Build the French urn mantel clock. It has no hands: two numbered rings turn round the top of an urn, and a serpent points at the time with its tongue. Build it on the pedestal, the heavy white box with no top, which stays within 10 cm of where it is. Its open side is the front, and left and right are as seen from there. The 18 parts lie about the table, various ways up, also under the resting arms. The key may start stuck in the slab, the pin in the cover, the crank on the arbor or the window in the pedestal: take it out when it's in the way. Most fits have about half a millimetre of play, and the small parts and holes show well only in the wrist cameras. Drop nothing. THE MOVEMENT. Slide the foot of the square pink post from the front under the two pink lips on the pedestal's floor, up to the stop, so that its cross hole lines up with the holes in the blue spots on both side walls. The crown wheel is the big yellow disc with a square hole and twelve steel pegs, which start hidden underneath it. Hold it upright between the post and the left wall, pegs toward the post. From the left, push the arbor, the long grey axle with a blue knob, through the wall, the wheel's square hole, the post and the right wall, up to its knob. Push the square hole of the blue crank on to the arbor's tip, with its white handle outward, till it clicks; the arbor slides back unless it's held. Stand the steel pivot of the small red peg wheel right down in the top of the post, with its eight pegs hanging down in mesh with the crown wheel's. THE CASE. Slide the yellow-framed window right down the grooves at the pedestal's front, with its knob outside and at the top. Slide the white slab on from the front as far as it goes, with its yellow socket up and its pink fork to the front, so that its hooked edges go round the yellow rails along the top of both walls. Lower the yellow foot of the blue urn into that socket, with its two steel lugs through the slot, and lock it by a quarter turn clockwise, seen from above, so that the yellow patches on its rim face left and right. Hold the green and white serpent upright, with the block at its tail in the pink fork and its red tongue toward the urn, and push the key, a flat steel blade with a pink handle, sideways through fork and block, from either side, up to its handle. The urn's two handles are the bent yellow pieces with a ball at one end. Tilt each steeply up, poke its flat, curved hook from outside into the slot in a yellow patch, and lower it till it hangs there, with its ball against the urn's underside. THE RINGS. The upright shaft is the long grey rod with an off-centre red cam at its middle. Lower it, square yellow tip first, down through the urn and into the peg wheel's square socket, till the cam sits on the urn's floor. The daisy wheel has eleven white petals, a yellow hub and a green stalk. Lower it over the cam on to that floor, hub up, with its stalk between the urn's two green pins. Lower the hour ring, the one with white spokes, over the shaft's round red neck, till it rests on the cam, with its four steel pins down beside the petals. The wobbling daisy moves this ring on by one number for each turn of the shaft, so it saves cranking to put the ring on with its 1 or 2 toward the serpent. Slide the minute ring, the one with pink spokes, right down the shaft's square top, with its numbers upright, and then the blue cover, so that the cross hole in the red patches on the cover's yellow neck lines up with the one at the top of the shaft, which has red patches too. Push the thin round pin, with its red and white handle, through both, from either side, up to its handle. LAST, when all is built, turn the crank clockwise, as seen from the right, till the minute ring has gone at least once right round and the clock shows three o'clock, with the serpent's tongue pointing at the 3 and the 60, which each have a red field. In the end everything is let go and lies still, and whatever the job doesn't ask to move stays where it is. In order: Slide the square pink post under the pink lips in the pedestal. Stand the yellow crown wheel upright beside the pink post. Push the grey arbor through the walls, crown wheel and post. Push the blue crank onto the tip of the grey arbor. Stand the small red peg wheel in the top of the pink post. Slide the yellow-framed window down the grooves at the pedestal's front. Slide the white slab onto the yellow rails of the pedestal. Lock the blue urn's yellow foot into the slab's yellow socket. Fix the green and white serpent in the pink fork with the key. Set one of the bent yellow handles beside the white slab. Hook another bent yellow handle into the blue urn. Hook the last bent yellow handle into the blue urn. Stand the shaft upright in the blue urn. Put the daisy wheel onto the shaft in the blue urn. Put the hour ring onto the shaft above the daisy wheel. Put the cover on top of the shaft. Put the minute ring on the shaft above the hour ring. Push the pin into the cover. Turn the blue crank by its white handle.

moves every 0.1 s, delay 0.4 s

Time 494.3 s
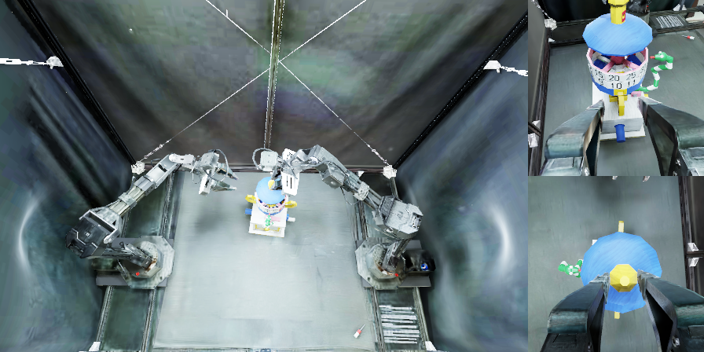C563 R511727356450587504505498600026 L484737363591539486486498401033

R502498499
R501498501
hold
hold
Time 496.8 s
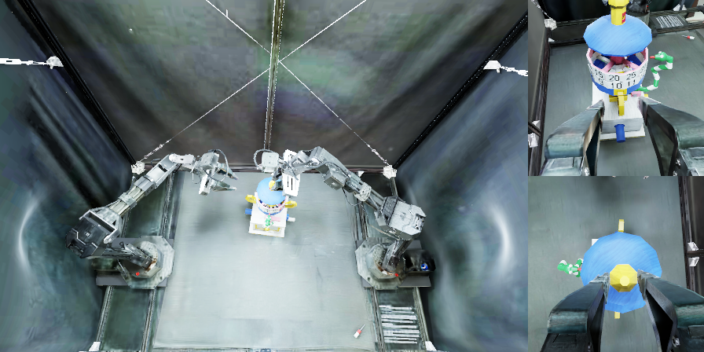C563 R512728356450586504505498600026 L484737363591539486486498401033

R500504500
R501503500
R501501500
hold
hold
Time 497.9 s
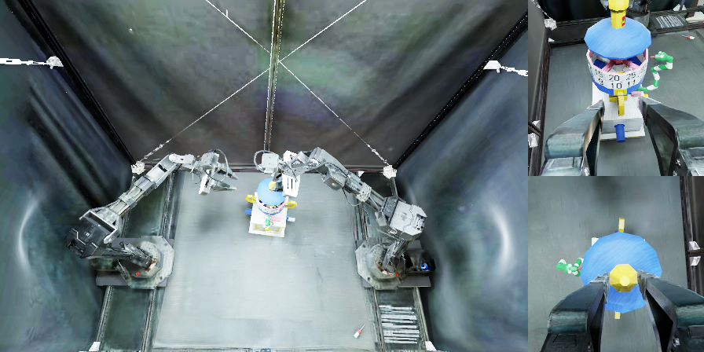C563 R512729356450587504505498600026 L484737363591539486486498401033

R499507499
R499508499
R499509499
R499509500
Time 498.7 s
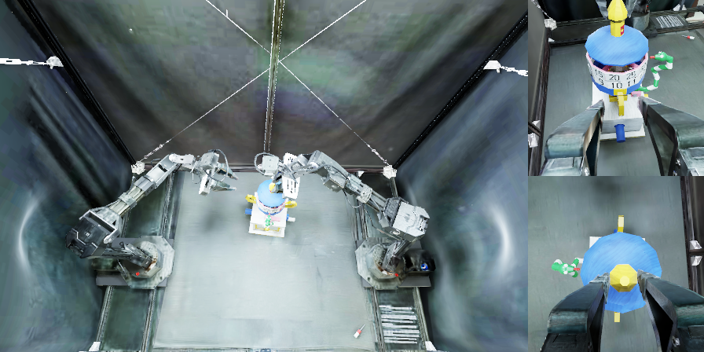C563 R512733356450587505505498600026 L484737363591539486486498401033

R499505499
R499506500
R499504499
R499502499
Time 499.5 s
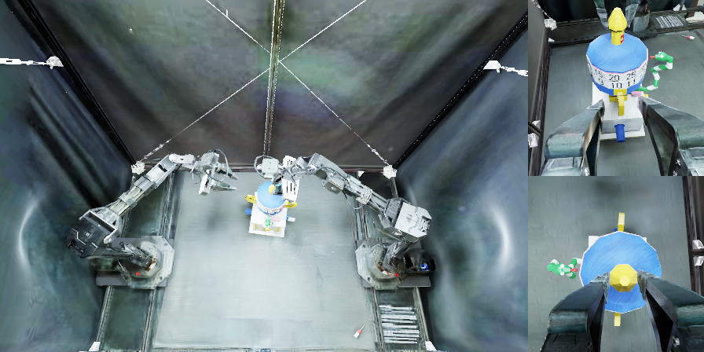C563 R512736356450586505506497600026 L484737363591539486486498401033

R499502500
R499502500
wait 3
R499502500
hold
hold
R500501500500500499514
R499501500499500500512
R500502500499500499507
hold
hold
R500498501
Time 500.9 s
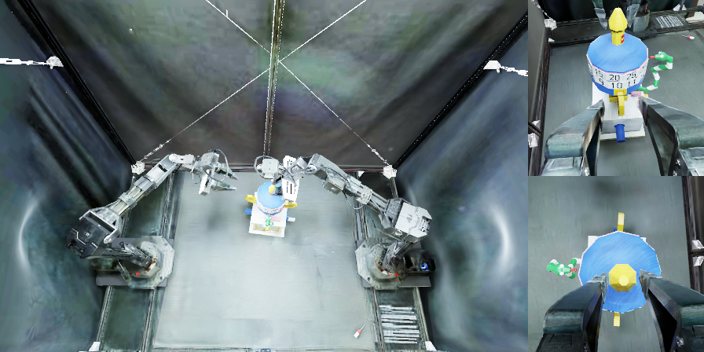C563 R512736356450586505505497600034 L484737363591539486486498401033

R503492500
R506486500
R510481499
R512477500
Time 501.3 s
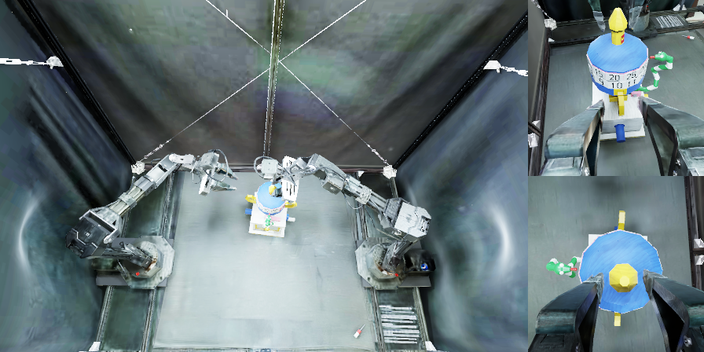C563 R512737356451587505505498600037 L484737363591539486486498401033

R518468501
R522461501
R517472486500500502500
R510486470500499502500
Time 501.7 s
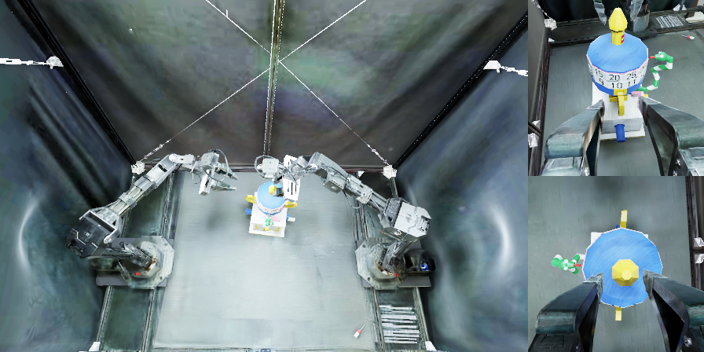C563 R513734355452588504504498600037 L484737363591539486486498401033

R504495468500498501500
R503501463499497500500
R506505462499498500500
R508505459499498500500
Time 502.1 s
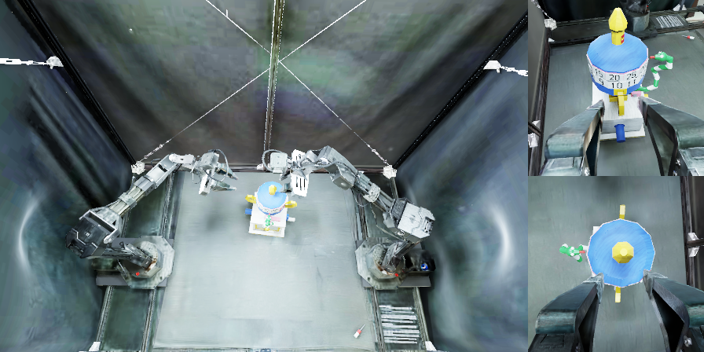C563 R519726353451587504504498600037 L484737363591539486486498401033

R505504470
R506506472499498499500
R509508469499498500500
R511509462499497500500
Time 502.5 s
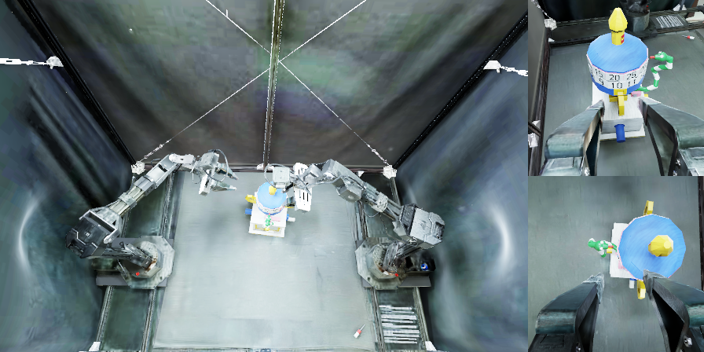C563 R520726343451587501502499600037 L484737363591539486486498401033

R508507471
R507510473500498499500
R507514471500498498500
R508517463499497498500
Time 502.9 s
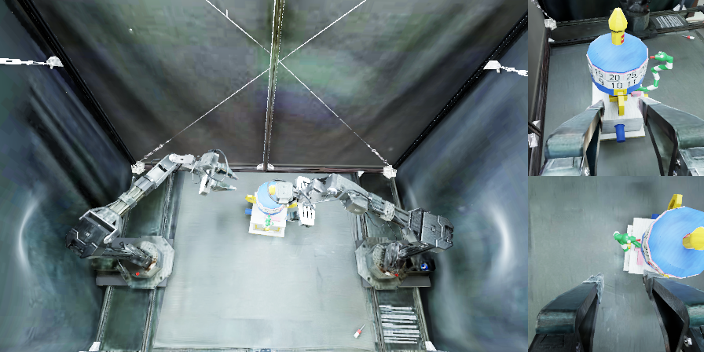C563 R522728330451587498498501600037 L484737363591539486486498401033

R506512473
R507514474500497498500
R508517472500497498500
R508520464499496498500
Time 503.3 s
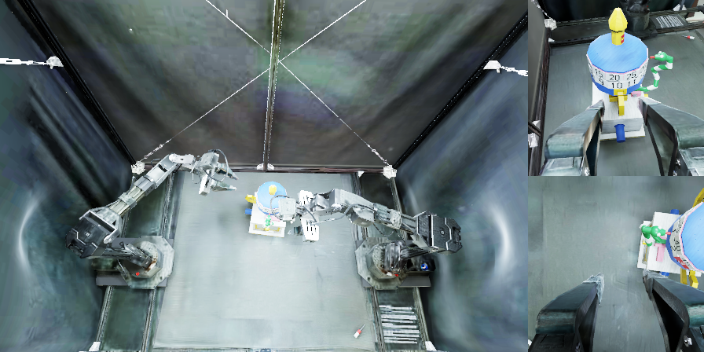C563 R525732319452588496494501600037 L484737363591539486486498401033

R506515474499497498500
R507515476500497498500
R509519474500497498500
R510522466500496497500
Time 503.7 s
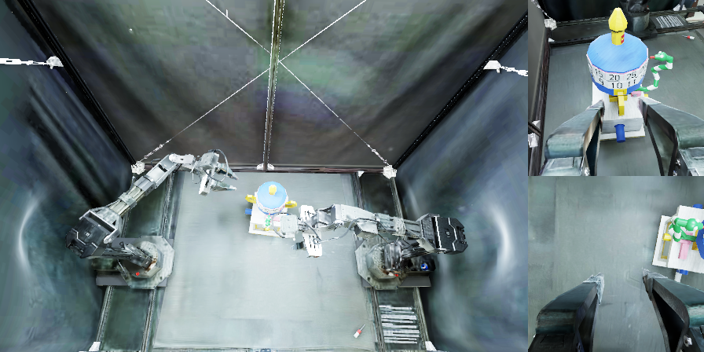C563 R527736310454589494491502600037 L484737363591539486486498401033

R508516475500497498500
R509517476501497498500
R511519475501497498500
R513523468501495498500
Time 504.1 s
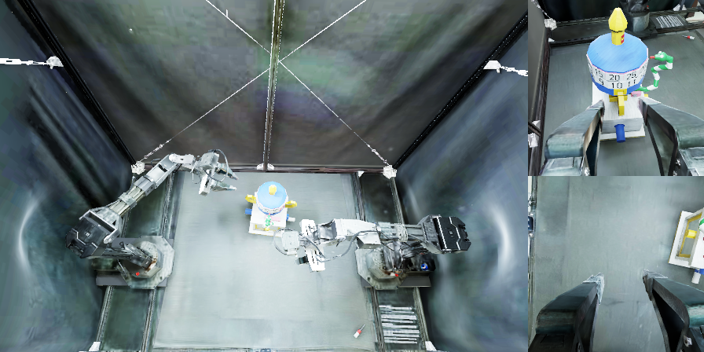C563 R529742299457590491486503599037 L484737363591539486486498401033

R510517477501496498500
R512517479501496498500
R514519477501496498500
R517524470501495497500
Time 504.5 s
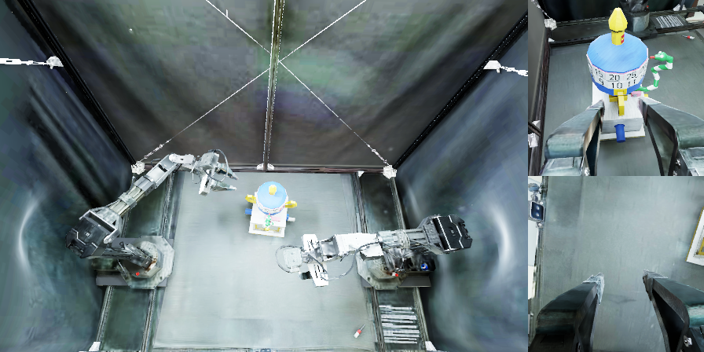C563 R533748289459591489482504598037 L484737363591539486486498401033

R512517478501496498500
R513517480501496498500
R516521479501496498500
R520524473501495498500
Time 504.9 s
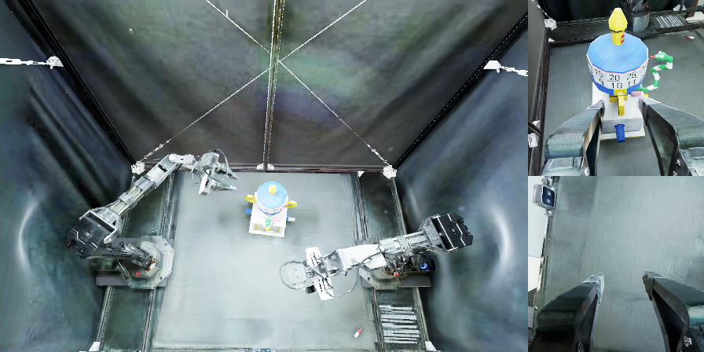C563 R536753282461591488477504597037 L484737363591539486486498401033

R516518480502496498500
R517518482502495499500
R519521482502495498500
R524524476502494498500
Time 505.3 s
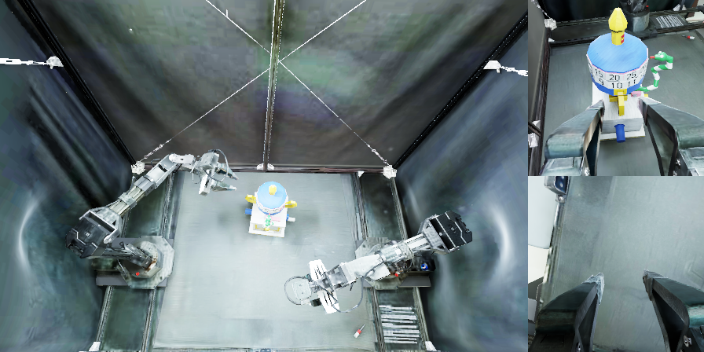C563 R542760271465593486471504596037 L484737363591539486486498401033

R519518483502496498500
R519517484502495499500
R522520485502495499500
R528524480502493499500
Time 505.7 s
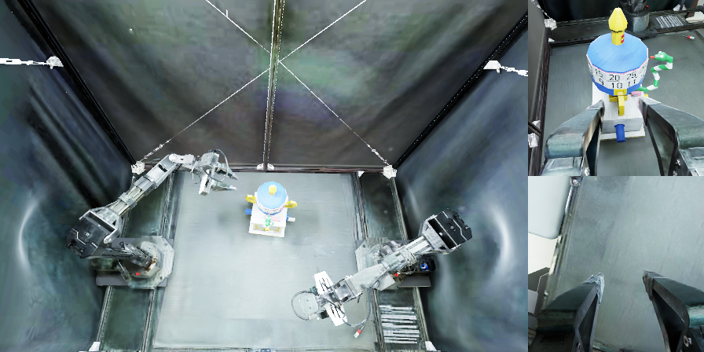C563 R548766264468593485465503594037 L484737363591539486486498401033

R521518485502495499500
R522518488502495499500
R525521489502495498500
R531524485503493498500
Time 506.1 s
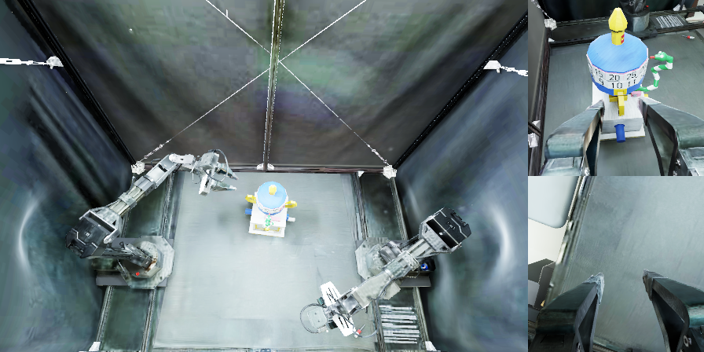C563 R554772258470594484461503592037 L484737363591539486486498401033

R523517489502494499500
R525519492502494499500
R528521494503494499500
R534524491503493499500
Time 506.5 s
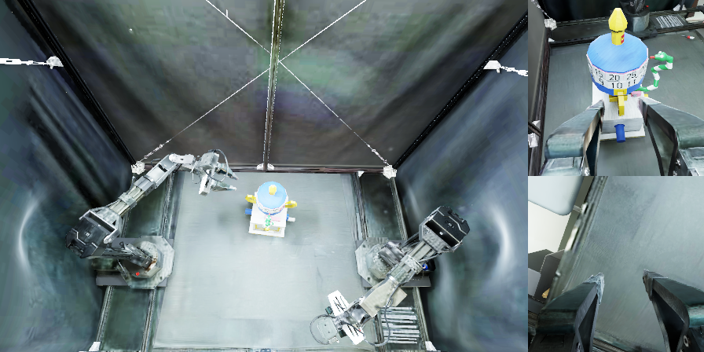C563 R564779252473595483454502589037 L484737363591539486486498401033

R525518494503494500500
R525518496502494500500
R529521498503494499500
R533522497503492499500
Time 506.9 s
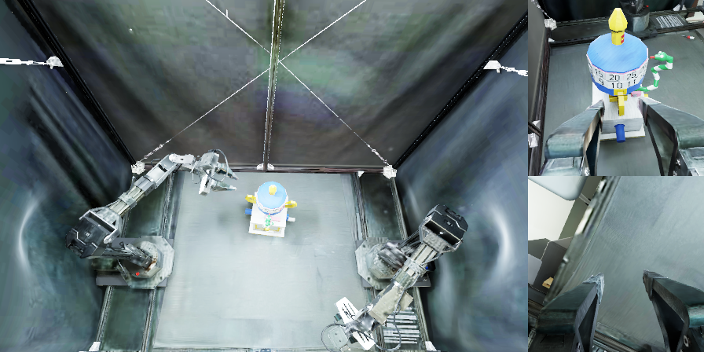C563 R573785248475595483447501585037 L484737363591539486486498401033

R526517498502493499500
R522516502502494500500
R519515504502496500500
R519513503502495500500
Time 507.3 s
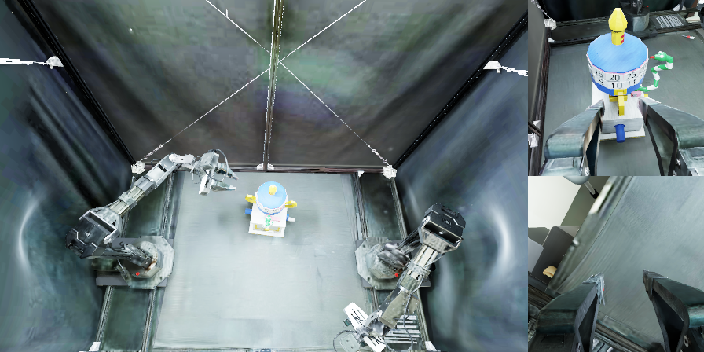C563 R583790245477596483441500581037 L484737363591539486486498401033

R516512504503496500500
R513510504502497500500
R511509505502497500500
R509509504502497500500
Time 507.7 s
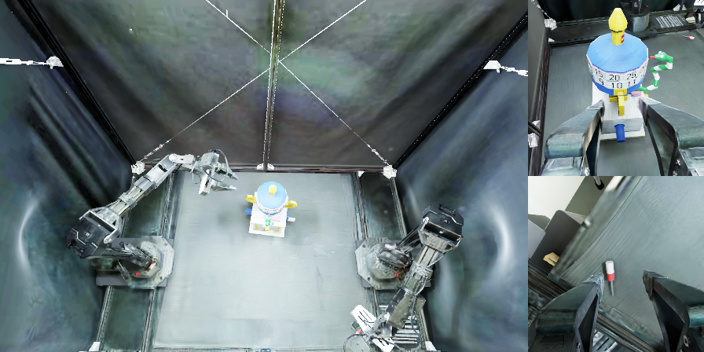C563 R591795244479596482436500577037 L484737363591539486486498401033

R509508504
R509508504
R509509504502497500500
R506507505
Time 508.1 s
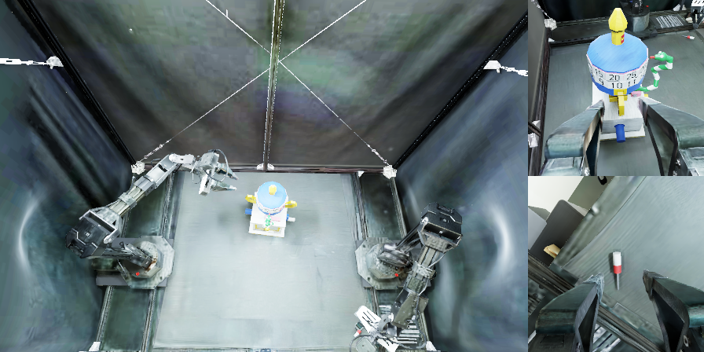C563 R595797244479596482433499574037 L484737363591539486486498401033

R503506505
R502505505
R501504504
R502504504
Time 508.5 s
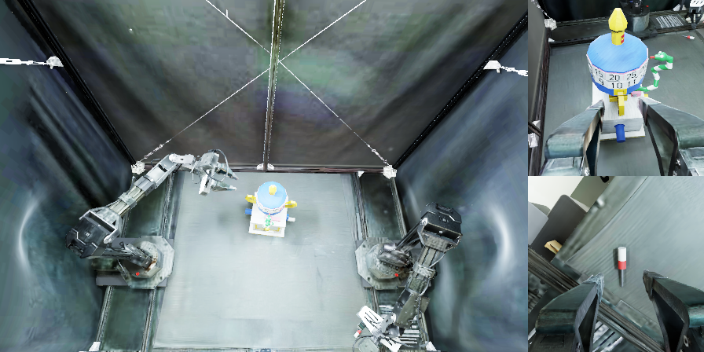C563 R598798244480596482432499573037 L484737363591539486486498401033

R501504504
R501504503
R501503502
R501502502
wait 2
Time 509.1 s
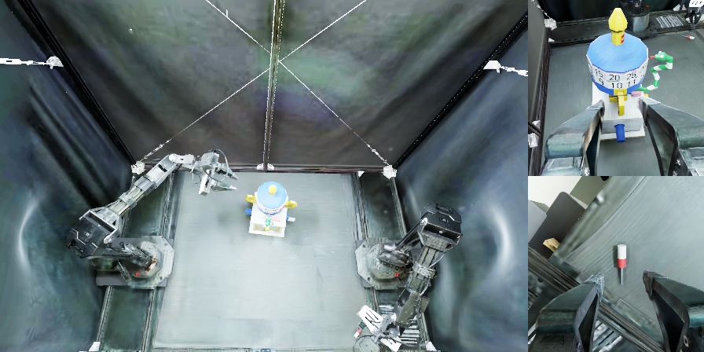C563 R598799245480596483431499573037 L484737363591539486486498401033

hold
R498512499500501500493
R496521498500502500493
R496521498
R496517498
R496515498
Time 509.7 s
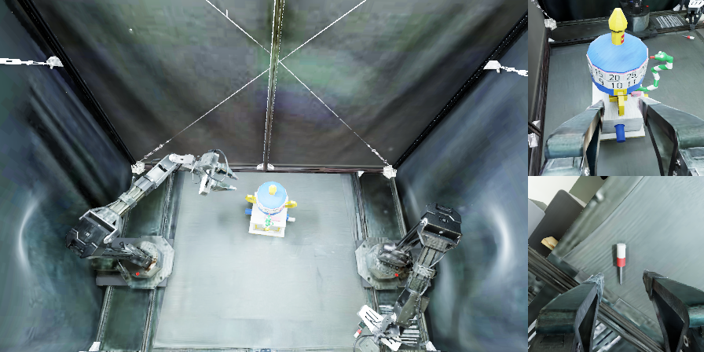C563 R598800246480597483431498572036 L484737363591539486486498401033

R496513499
R495510500
R496509500
R496508500
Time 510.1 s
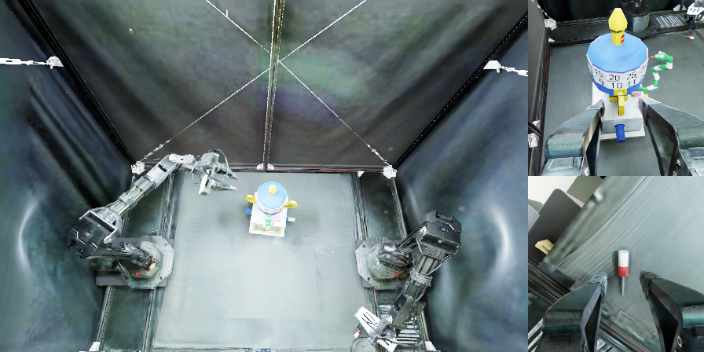C563 R598806245480597484431498572031 L484737363591539486486498401033

R496507500
R496507500
R497506500
R498504501
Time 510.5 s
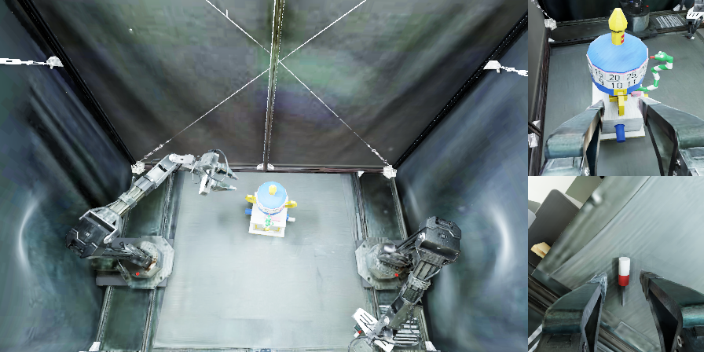C563 R597811244480597484431498572031 L484737363591539486486498401033

R498502501
R498500501500502500487
R498500501500502500487
R498500501500502500493
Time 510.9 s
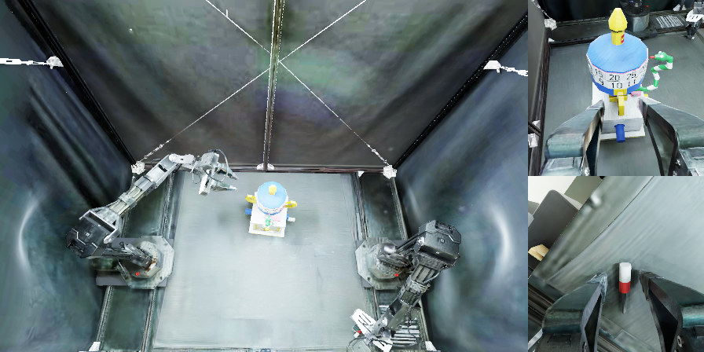C563 R596813243480597484431498572031 L484737363591539486486498401033

R498500501
hold
hold
R500499500500500500481
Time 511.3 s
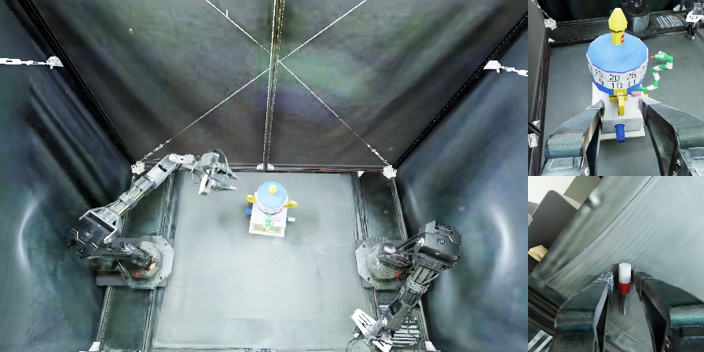C563 R596814244480597484431498573019 L484737363591539486486498401033

R500499500500500500481
R500499500500500500490
R500499499500500500490
R500499499499500500490
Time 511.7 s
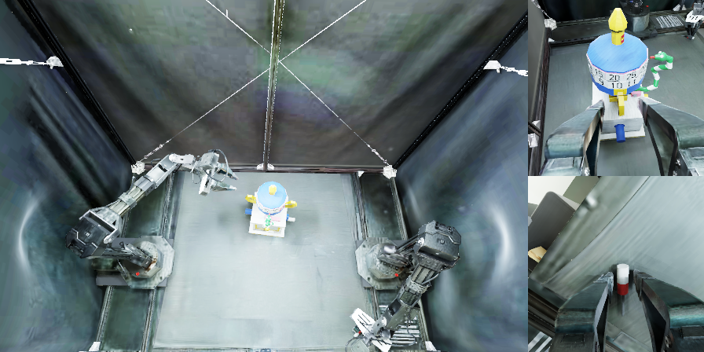C563 R596814244479597484432498573015 L484737363591539486486498401033

hold
hold
hold
hold
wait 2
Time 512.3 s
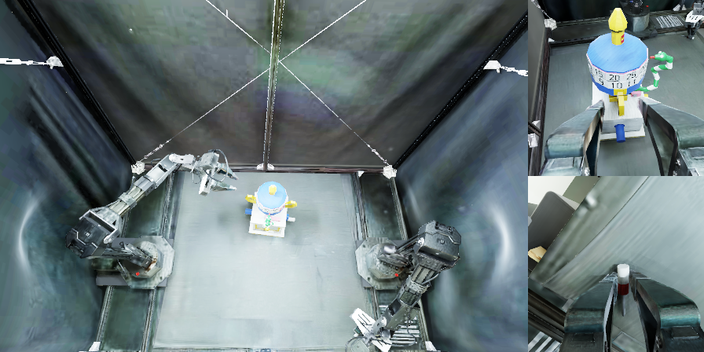C563 R596814244479597484432498574010 L484737363591539486486498401033

hold
R494484499
R487468498500500502490
R473460497498500505490
R462459496497499506490
R452460500498499508490
R447460504498499509490
R445461509499499510490
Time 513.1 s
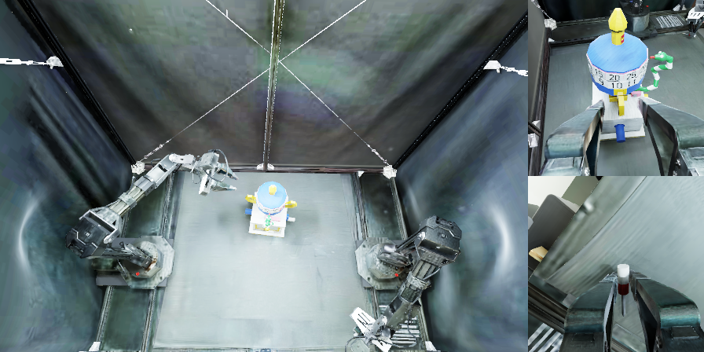C563 R594809244479597484432497573010 L484737363591539486486498401033

R443461512499500511490
R451466514500500510490
R459471514500500509490
R464473513501499508490
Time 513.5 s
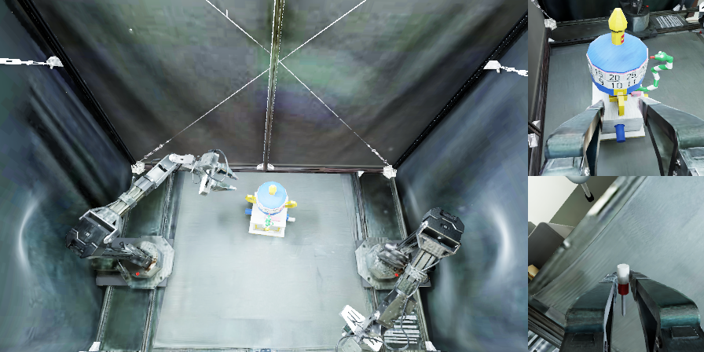C563 R577795245470594482430492571010 L484737363591539486486498401033

R475480507500500506490
R475480510500500506490
R472477512501499507490
R467474518502501508490
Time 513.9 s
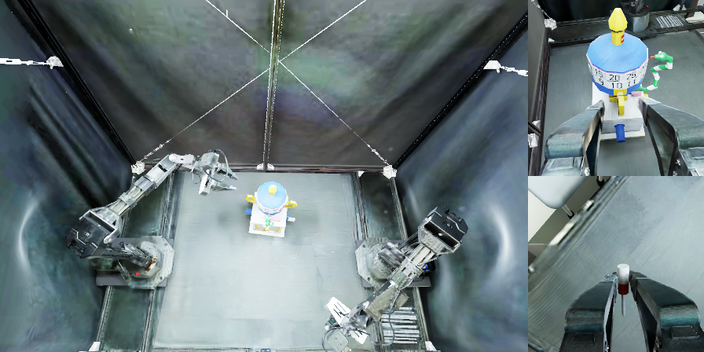C563 R563786250461590482431485571010 L484737363591539486486498401033

R475479512501501506490
R478479513501500506490
R476477517502500507490
R471473522503501508490
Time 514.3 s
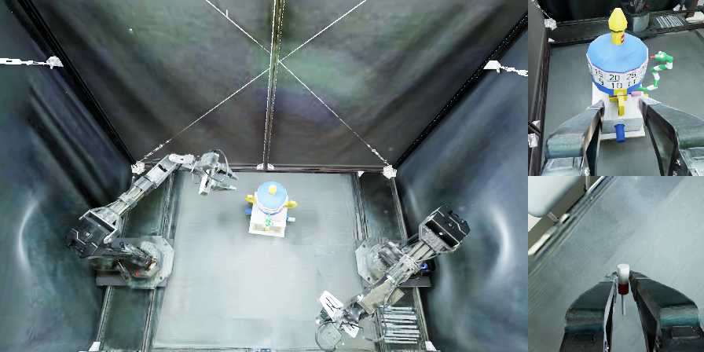C563 R553779256455588484432478570010 L484737363591539486486498401033

R477479516502501506490
R479479517502501506490
R478477520503500506490
R474473526504501507490
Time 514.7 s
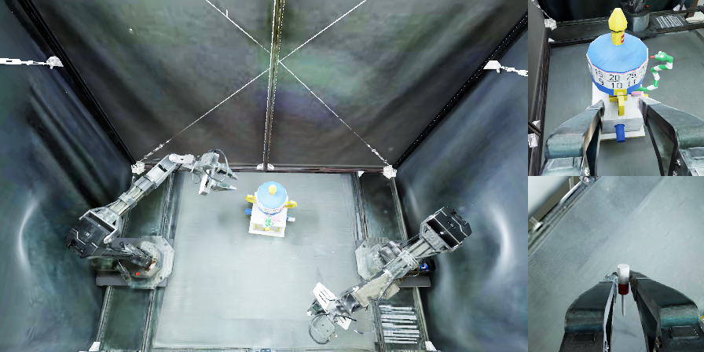C563 R545774262449585486434471569010 L484737363591539486486498401033

R480479518502501505490
R481479518503501505490
R479477521504501506490
R476475528505502507490
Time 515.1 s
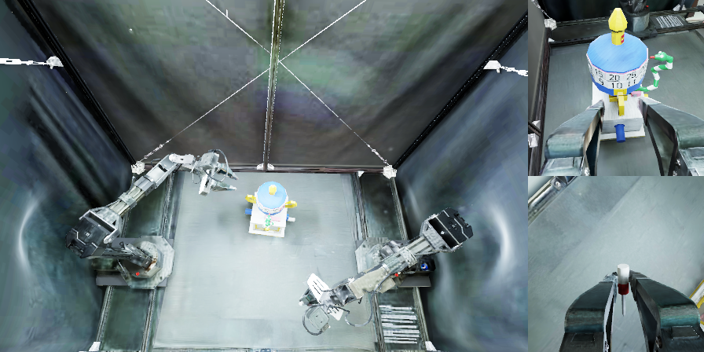C563 R537768269444582490436464568010 L484737363591539486486498401033

R482480521503502505490
R483481522503502504490
R481479524504501504490
R478477530505502505490
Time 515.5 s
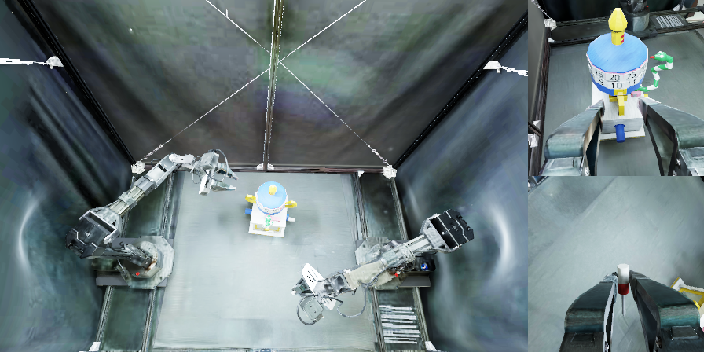C563 R531762277439579495439457567010 L484737363591539486486498401033

R483483521504502504490
R483484522504502503490
R482484525505501503490
R480481533506503504490
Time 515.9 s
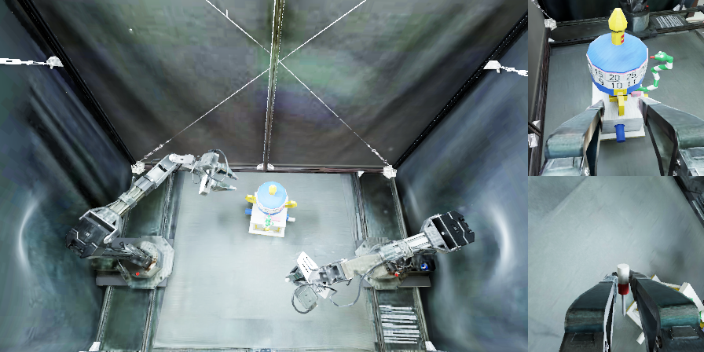C563 R526757285436576499441451565010 L484737363591539486486498401033

R484486524504503503490
R484486524504502502490
R482486527505502502490
R480484535506503502490
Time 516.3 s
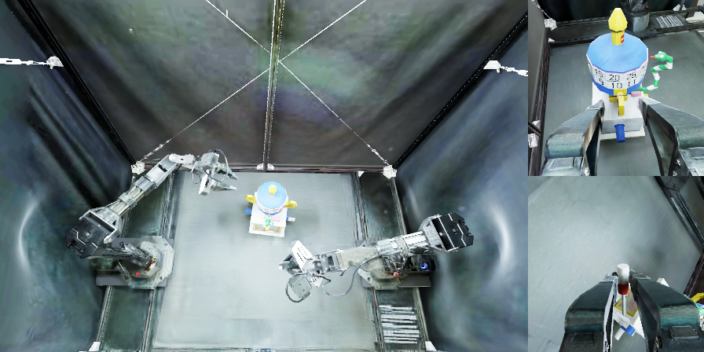C563 R520752296432573506445444562010 L484737363591539486486498401033

R485487526504503502490
R485489526504503502490
R483489529505502501490
R480488536506503501490
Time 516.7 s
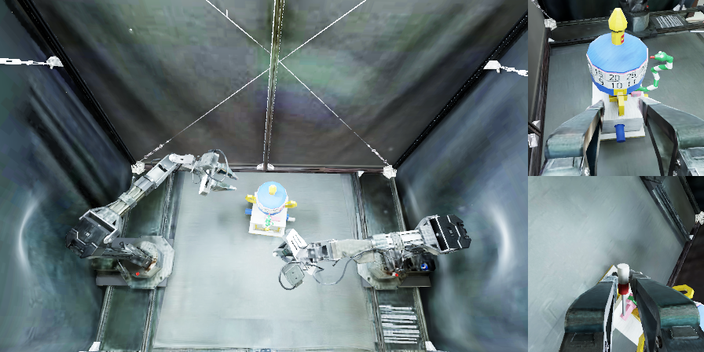C563 R515748304431572511447440560010 L484737363591539486486498401033

R485490527504503501490
R486492527504503501490
R484491530505503501490
R484491536505503501490
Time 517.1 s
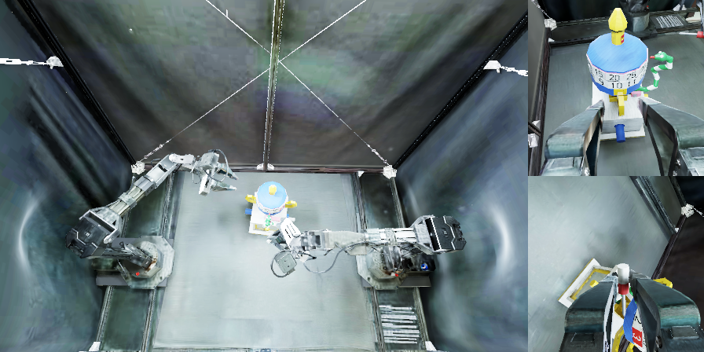C563 R510745316431570519450435557010 L484737363591539486486498401033

R487491530504503501490
R489492524503503500490
R490493520503502500490
R492494519503501500490
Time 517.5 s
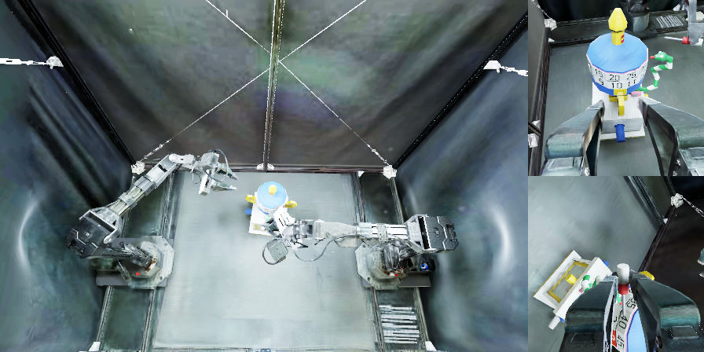C563 R505744327432569525451432554010 L484737363591539486486498401033

R493493517502501501490
R493493514502501501490
R494494511
R495494508501501501490
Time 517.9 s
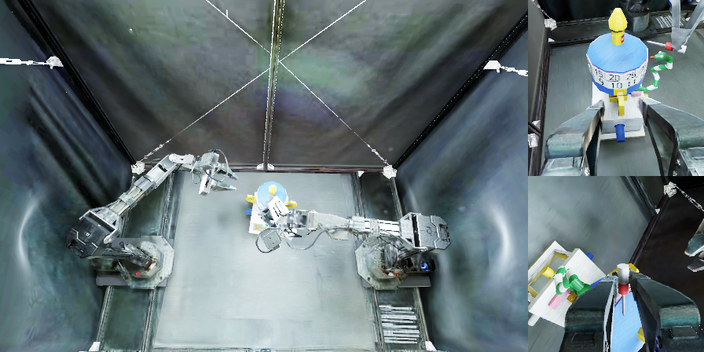C563 R502743336434569530452430553010 L484737363591539486486498401033

R495494508
R494493508501501502490
R494494509
R496492506
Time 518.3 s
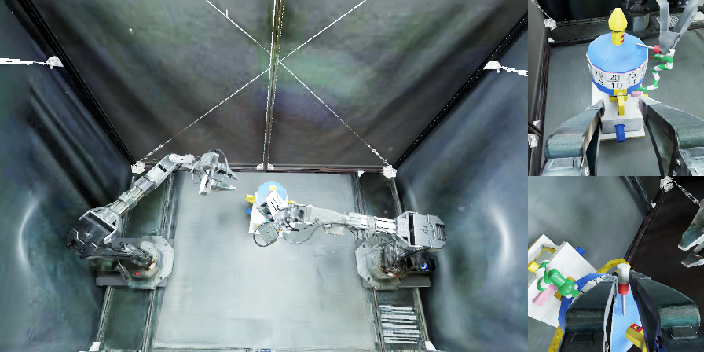C563 R501743340434568532452429551010 L484737363591539486486498401033

R497492504
R496493500
R496493500
R496494500
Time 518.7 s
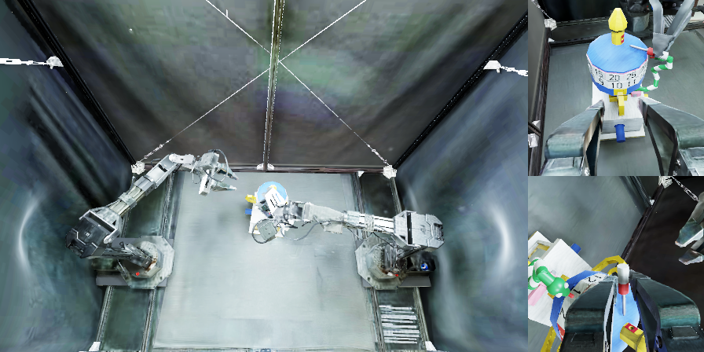C563 R500743343435568534452429551010 L484737363591539486486498401033

R496493500
R497495500
R498497500
hold
hold
